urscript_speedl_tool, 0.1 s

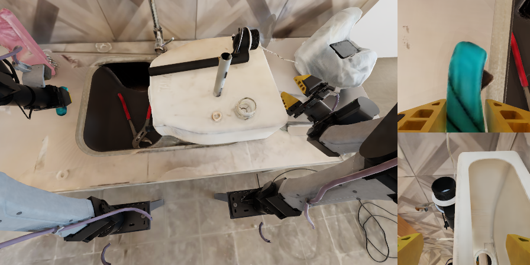R 329 418 323, -57 4 82, 0 100 -4, 70. L -449 494 296, -9 88 46, 98 -2 21, 31. Camera 555, 5 93 35, 100 -6 0

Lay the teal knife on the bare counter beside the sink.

speedl(in_tool([0.000, 0.000, 0.000, 0.00, 0.00, 0.00]), a=5) # right
rq_move(64) # right
speedl(in_tool([-0.052, -0.079, 0.029, 0.03, -0.02, -0.02]), a=5) # left
rq_move(255) # left
